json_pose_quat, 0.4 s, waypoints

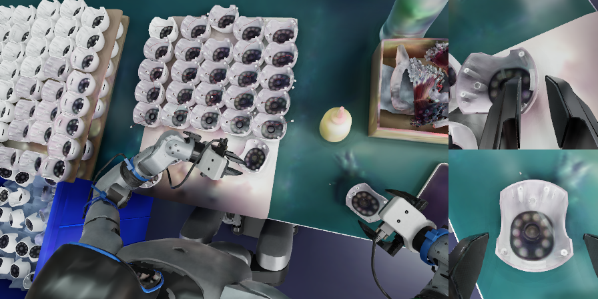R 177 -327 39, 37 60 -71, 85 -52 0, 81. L 218 -32 49, -12 -77 -63, -93 31 -21, 20. Camera 168 -186 709, 12 29 -95, 17 -95 -27
{"right": {"position": [0.177, -0.327, 0.039], "rotation": [0.188, -0.806, -0.451, -0.335], "gripper": 0.081}, "left": {"position": [0.218, -0.032, 0.049], "rotation": [0.285, 0.489, -0.758, 0.324], "gripper": 0.020}}

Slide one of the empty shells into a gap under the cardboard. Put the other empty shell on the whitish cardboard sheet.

{"right": {"position": [0.186, -0.309, 0.018], "rotation": [0.191, -0.806, -0.450, -0.333], "gripper": 0.082}, "left": {"position": [0.214, -0.046, 0.035], "rotation": [0.287, 0.492, -0.757, 0.321]}}
